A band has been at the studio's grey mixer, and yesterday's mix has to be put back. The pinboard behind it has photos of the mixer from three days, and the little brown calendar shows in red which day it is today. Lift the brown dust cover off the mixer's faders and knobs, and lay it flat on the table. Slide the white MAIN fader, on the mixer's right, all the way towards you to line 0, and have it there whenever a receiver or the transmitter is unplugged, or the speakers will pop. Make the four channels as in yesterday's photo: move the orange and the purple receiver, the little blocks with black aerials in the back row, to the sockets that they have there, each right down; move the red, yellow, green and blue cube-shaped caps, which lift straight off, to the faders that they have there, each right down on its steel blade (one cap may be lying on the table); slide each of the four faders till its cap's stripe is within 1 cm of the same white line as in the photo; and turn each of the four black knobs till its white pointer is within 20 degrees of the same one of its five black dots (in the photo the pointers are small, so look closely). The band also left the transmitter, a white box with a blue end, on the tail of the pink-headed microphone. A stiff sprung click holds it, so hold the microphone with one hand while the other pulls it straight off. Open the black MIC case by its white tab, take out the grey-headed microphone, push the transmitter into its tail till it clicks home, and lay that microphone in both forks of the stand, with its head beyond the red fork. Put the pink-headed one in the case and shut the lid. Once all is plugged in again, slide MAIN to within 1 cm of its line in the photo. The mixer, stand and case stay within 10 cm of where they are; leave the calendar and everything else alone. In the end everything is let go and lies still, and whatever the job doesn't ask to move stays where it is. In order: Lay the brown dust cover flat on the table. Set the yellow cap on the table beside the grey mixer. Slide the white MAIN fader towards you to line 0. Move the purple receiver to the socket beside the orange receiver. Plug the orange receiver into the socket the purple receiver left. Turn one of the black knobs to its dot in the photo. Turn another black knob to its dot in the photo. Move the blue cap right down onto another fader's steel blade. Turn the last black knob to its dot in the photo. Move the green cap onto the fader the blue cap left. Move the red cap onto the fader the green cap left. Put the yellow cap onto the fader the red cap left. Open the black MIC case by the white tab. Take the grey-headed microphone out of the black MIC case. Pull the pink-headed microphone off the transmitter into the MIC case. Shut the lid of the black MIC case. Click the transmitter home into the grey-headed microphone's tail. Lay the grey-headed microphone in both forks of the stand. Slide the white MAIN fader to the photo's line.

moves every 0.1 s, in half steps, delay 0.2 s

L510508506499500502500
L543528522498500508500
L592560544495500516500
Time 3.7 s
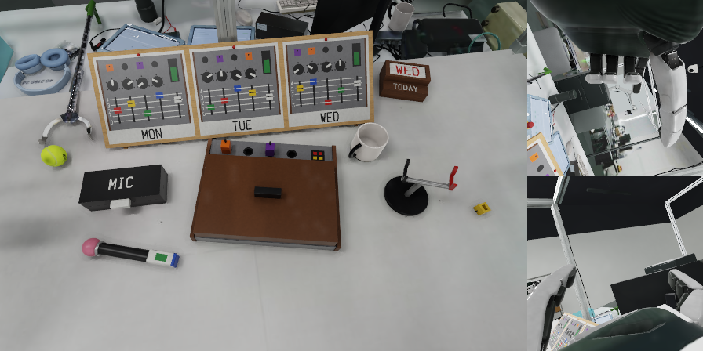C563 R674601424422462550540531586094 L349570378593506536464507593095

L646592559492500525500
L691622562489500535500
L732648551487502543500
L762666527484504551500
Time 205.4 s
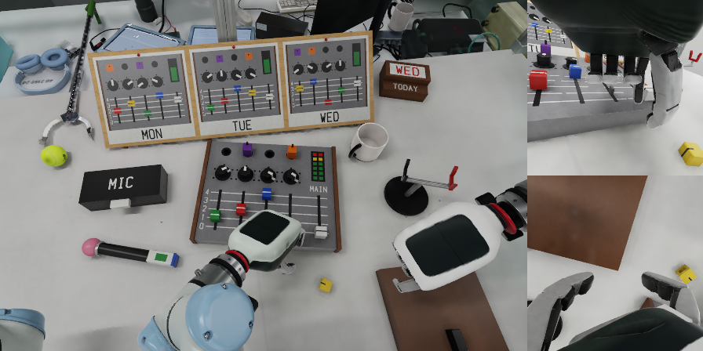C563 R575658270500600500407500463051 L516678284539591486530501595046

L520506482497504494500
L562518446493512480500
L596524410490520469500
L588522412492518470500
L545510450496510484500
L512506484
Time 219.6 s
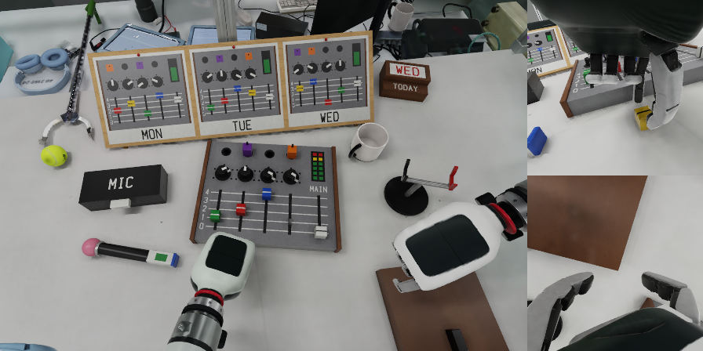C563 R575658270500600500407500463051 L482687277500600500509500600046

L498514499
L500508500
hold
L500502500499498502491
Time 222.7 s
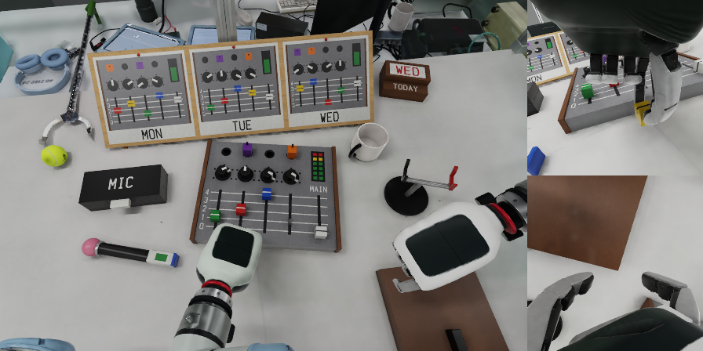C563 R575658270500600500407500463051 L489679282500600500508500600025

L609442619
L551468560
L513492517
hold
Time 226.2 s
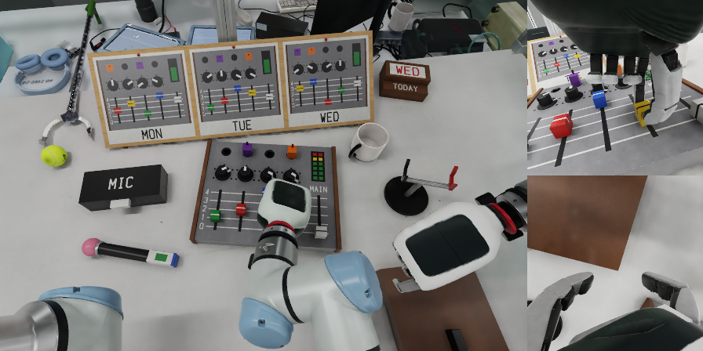C563 R575658270500600500407500463051 L514680307501600503508497600025

L499498497
hold
hold
hold
hold
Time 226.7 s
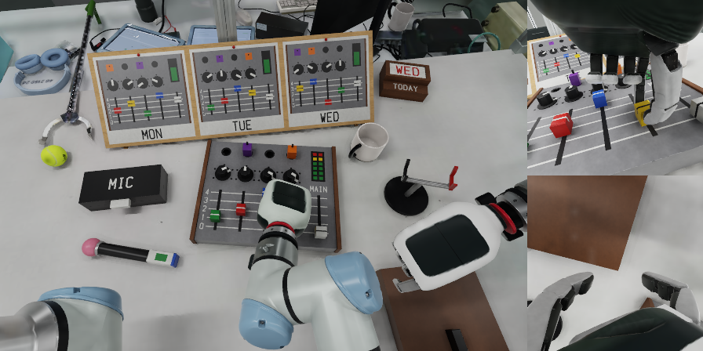C563 R575658270500600500407500463051 L514680307501600503508497600025

L500500512
L502500524
L501500531
L503498532
L503498532
L503498532
L503498532
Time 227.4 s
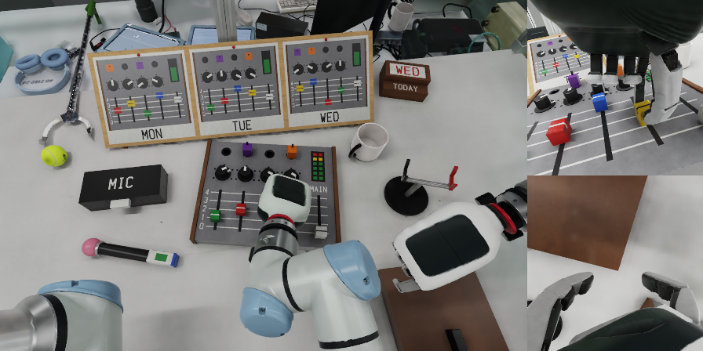C563 R575658270500600500407500463051 L514680311501600503508497600025

L503500532
L502500524
L502500520
L502500517
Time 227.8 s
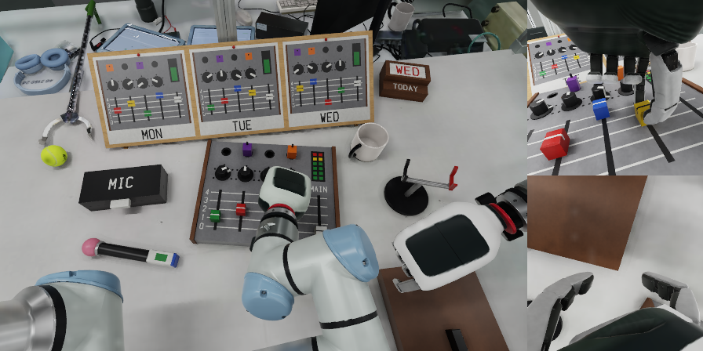C563 R575658270500600500407500463051 L515680316501600503508497600025

L501500519
L501500514
L500500507
L500500504
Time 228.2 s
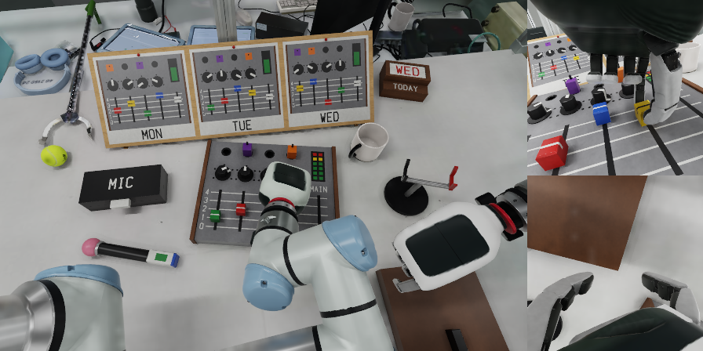C563 R575658270500600500407500463051 L515680319501600503508497600025

L499500502500502500533
L499500502500502500533
L501498503500500500520
L501498503500500500506
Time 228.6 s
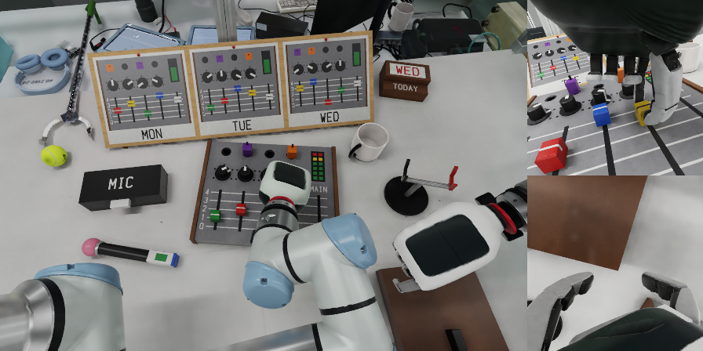C563 R575658270500600500407500463051 L515680320501600503508497600037

hold
hold
hold
L498490499
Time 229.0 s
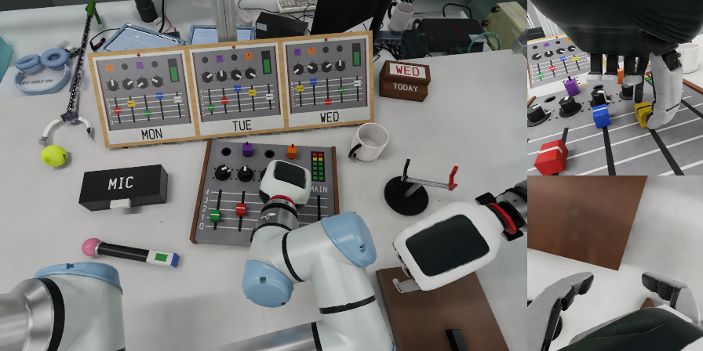C563 R575658270500600500407500463051 L515680320501600503509497600046

L498478499
L500476500
L503472499500500500532
L504468500500500500532
L503470499500500500518
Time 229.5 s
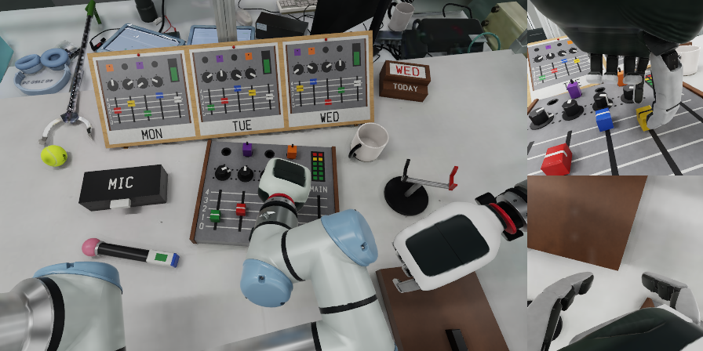C563 R575658270500600500407500463051 L514677320501600503509497600053

L503472502500500500505
L503470499
L504470500
L503482499
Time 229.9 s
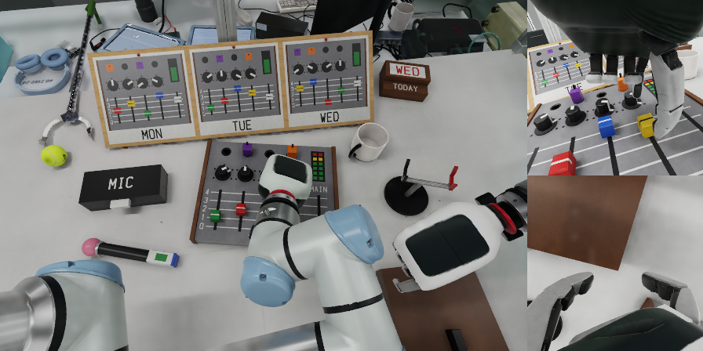C563 R575658270500600500407500463051 L514672320501600503508497600074

L503494502
hold
hold
hold
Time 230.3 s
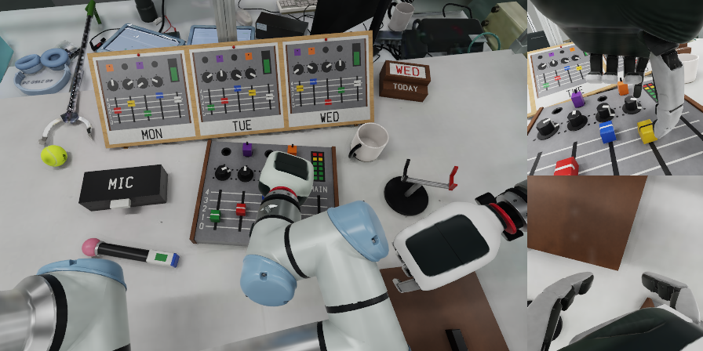C563 R575658270500600500407500463051 L515670320501600503508497600074

hold
L493500500502502501500
L468506500504510505500
L434510501507520511500
L402512501512528519500
L384502504515534522500
L377492505519534523500
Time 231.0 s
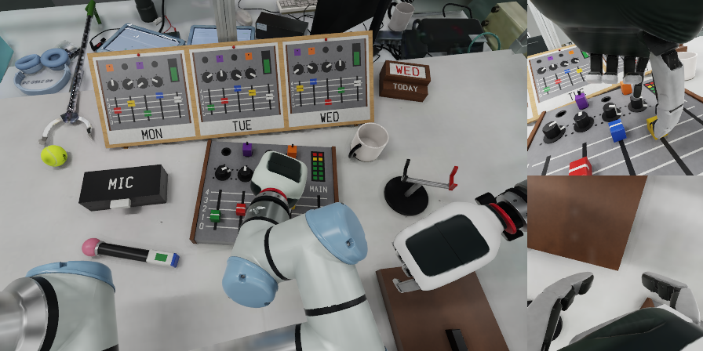C563 R575658270500600500407500463051 L508670320497600506516495599074

L385480507520532521500
L403476504519526518500
L435480504512518511500
L469490501506508506500
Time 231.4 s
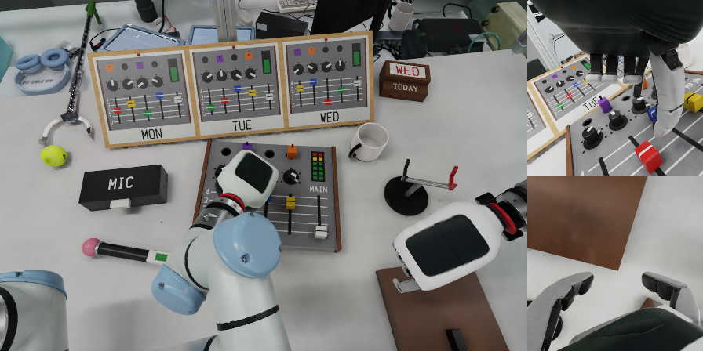C563 R575658270500600500407500463051 L488668321486597519537487592074

L491498499
hold
hold
hold
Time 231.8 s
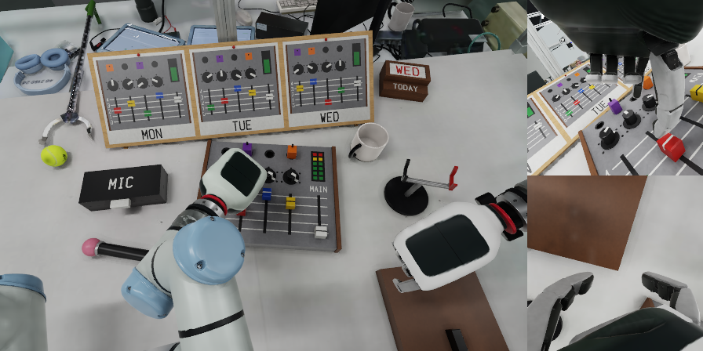C563 R575658270500600500407500463051 L482666322484596524543485589075

hold
L494506499500504500500
L481514496503516502500
L463516492510530503500
L446506489519544504500
L436482483528554504500
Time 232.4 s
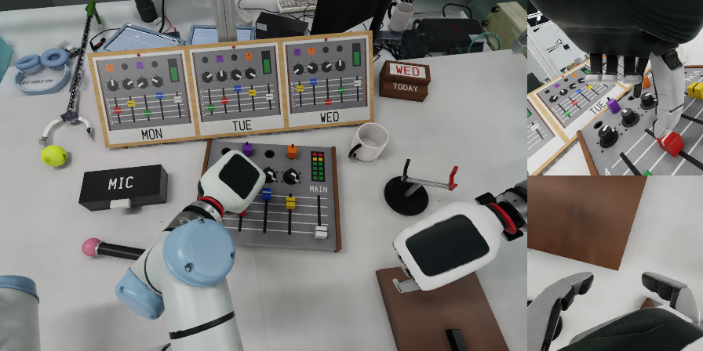C563 R575658270500600500407500463051 L480667321485595526548484586075

L434450478536560502500
L438416471542558504500
L447396467545550503500
L461396468540540503500
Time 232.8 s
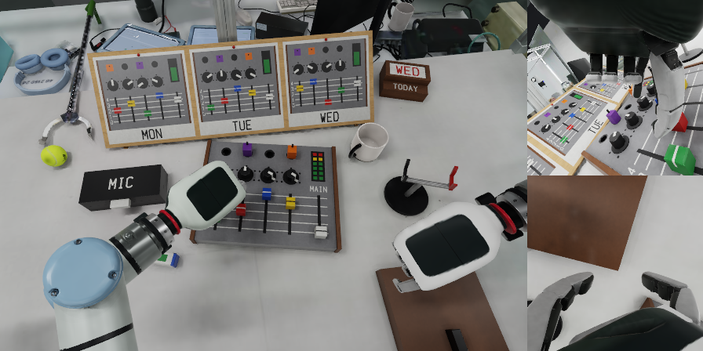C563 R575658270500600500407500463051 L470663317495589546573472562075

L476424477528526500500
L490464490512512500500
L498490499
hold
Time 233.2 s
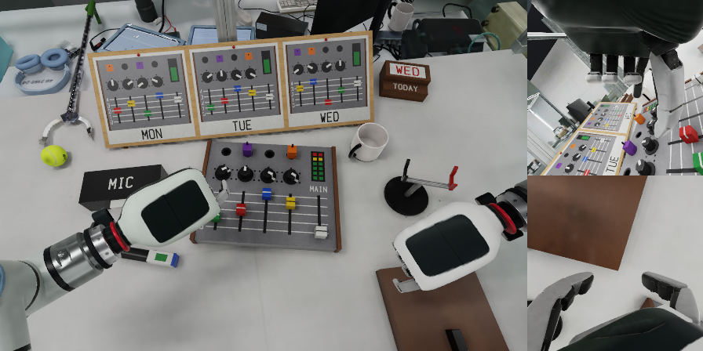C563 R575658270500600500407500463051 L463647312507577564585462536075

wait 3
L494506503503500502500
L475526507509500508500
L446552513520502517500
L416576514529504526500
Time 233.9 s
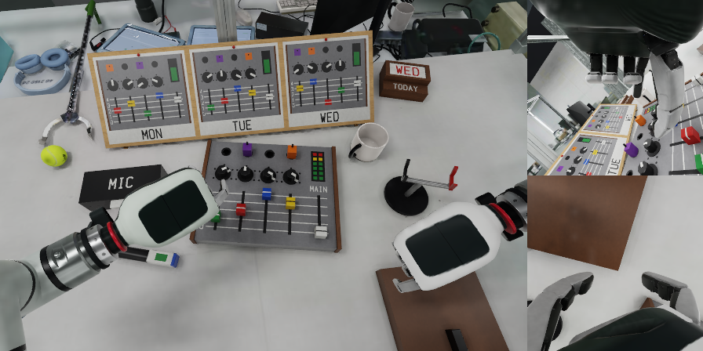C563 R575658270500600500407500463051 L463647312507576565586462535075

L388588514536504533500
L366592508541504537500
L348588499544506540500
L335576490543508541500
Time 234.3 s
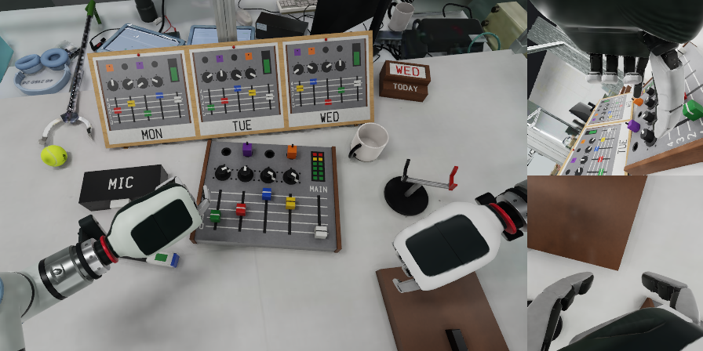C563 R575658270500600500407500463051 L447659315497563578592470527075

L333560481541508540500
L340542477539508536500
L358526473535506532500
L387514476527506525500
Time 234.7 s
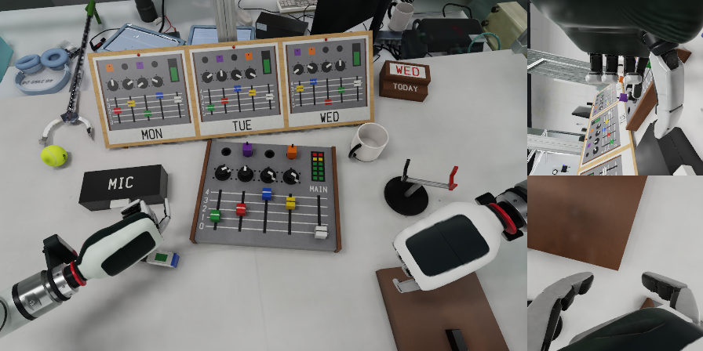C563 R575658270500600500407500463051 L419672313489538592598488517075

L429506482516504516500
L467502493508502507500
L490500497
hold
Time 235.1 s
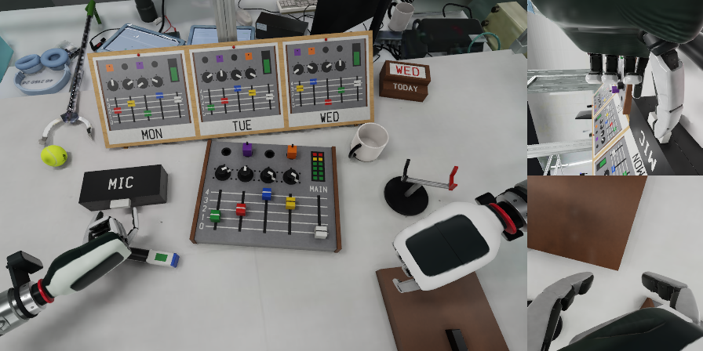C563 R575658270500600500407500463051 L400674310488521597599500513075

hold
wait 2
L500510507
L502518517500502500500
L503514515
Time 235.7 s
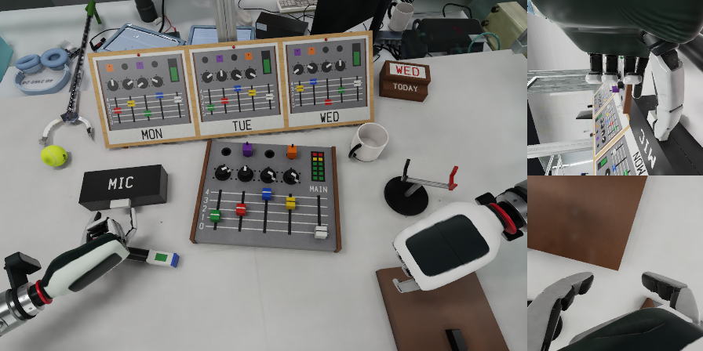C563 R575658270500600500407500463051 L400674310487521597599500513075

L501512519
L500512521
L500512521
L501510519
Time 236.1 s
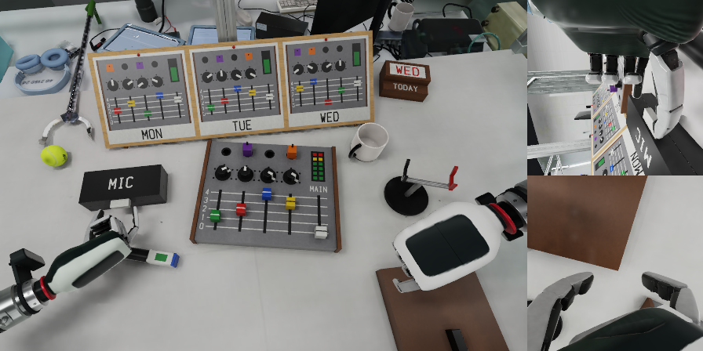C563 R575658270500600500407500463051 L399677312488521597599500512075

L501512519
L500512521
L501508514
L500502507
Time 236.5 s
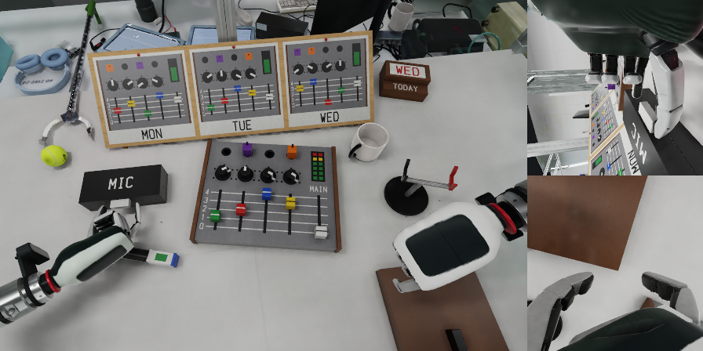C563 R575658270500600500407500463051 L399680316488521597599500512075

hold
L501498503500500500495
L501498503500500500495
L502498501500500500492
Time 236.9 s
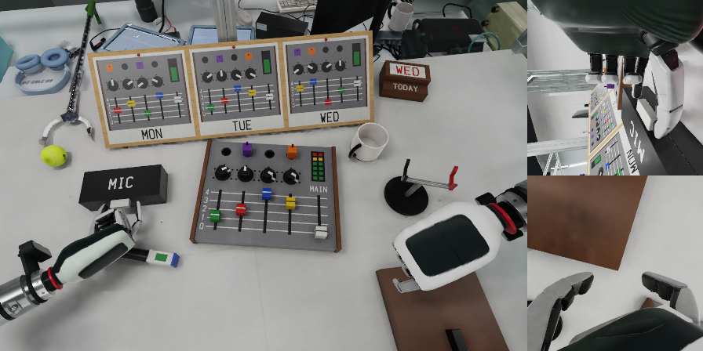C563 R575658270500600500407500463051 L399681317488521597599500512075

L503500499500500500492
L500500500500500500492
L500500500500500500492
L500500500500500500492
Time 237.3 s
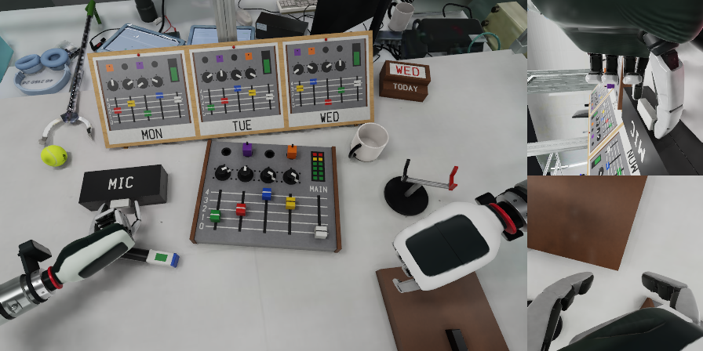C563 R575658270500600500407500463051 L399680317488521597599500512068

L500500500500500500492
L500500500500500500492
L500500500500500500492
L500500500500500500492
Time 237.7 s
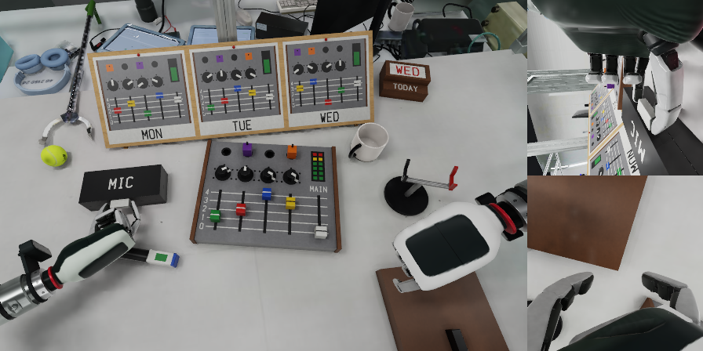C563 R575658270500600500407500463051 L399680317488521597599500512055

L500500500500500500492
L500500500500500500492
L500500500500500500495
L500500500500500500495
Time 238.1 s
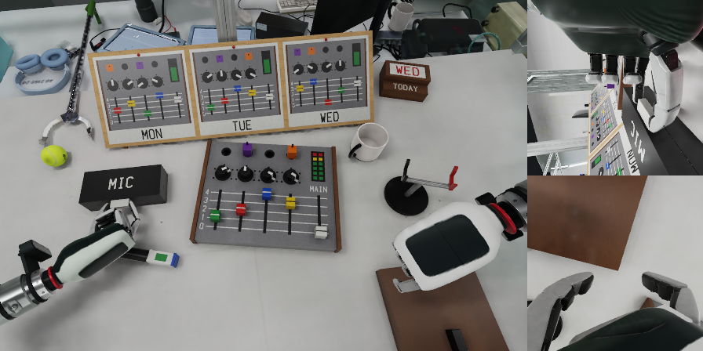C563 R575658270500600500407500463051 L399680317488521597599500512049

L500496500494500499506
L498490499489500498500
L496480502480500498500
L497474505478500499500
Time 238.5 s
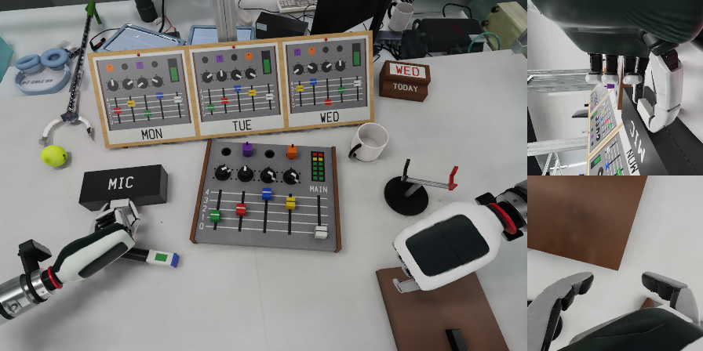C563 R575658270500600500407500463051 L399680317488522597599500512049

L497470510476500498500
L497468510476500498500
L497472510479500497500
L497472512477500496500
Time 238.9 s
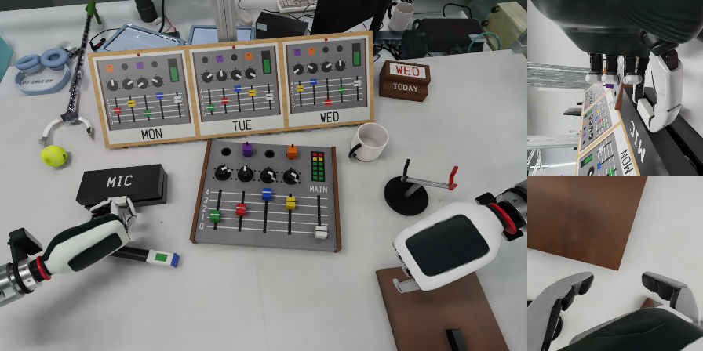C563 R575658270500600500407500463051 L399676318489536593599500512049

L498474515477500496500
L498474515479500497500
L500474516479500497500
L499474518476500498500
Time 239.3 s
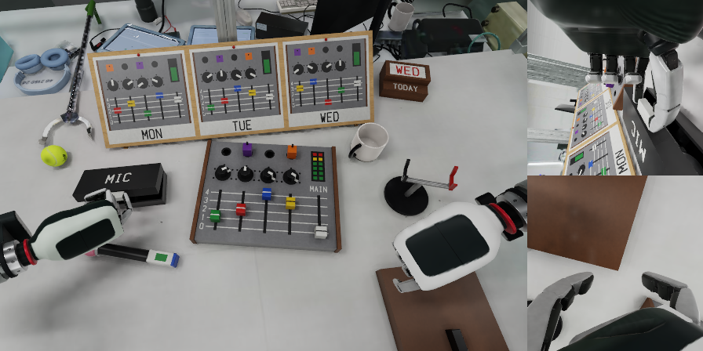C563 R575658270500600500407500463051 L398671320490549586599500512049

L500476516479500497500
L499478518479500497500
L499478518479500497500
L500478521479500497500
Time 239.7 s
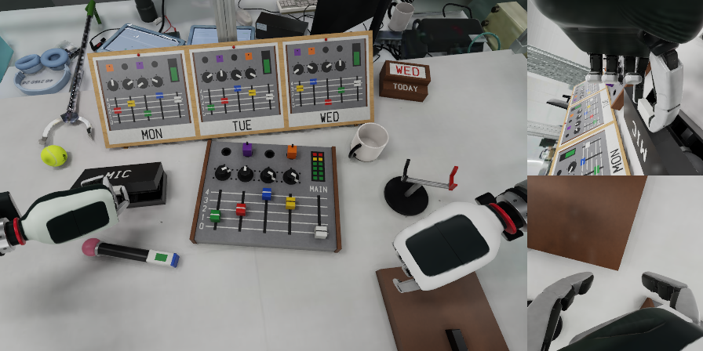C563 R575658270500600500407500463051 L398667323491561579599500512049

L498480520479500497500
L497480521476500498500
L497482521478500499500
L499482522478500499500
